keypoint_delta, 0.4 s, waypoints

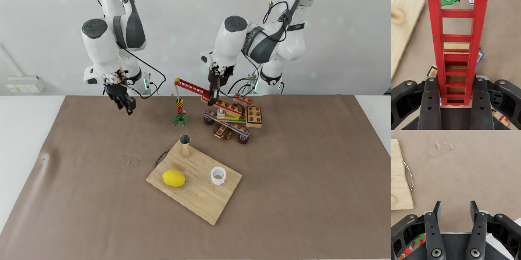R -272 679 595, 0 100 1, -81 0 59, 50. L 68 693 659, -16 99 1, 7 0 100, 32. Camera 897, 0 81 59, 100 -1 0

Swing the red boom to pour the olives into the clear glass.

R500500500504500497496500503 L494500486496500464506500528
